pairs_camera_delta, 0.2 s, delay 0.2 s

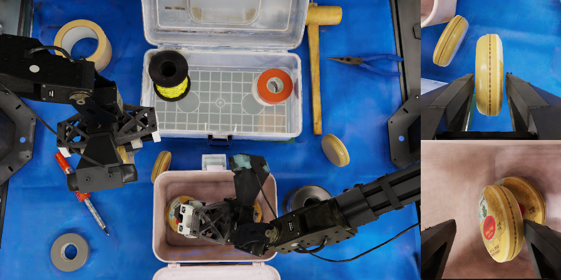R -35 135 707, -66 -4 75, 74 14 66, 55. L -153 23 656, 4 47 88, -98 17 -5, 21. Camera 794, 0 -21 -98

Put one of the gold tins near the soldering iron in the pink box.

R: position x=+9 y=-17 z=-41 rotation rx=-0.2 ry=+1.3 rz=-0.5 grip=+1 | L: position x=+7 y=-1 z=-13 rotation rx=+0.5 ry=-0.9 rz=-4.1 grip=-21
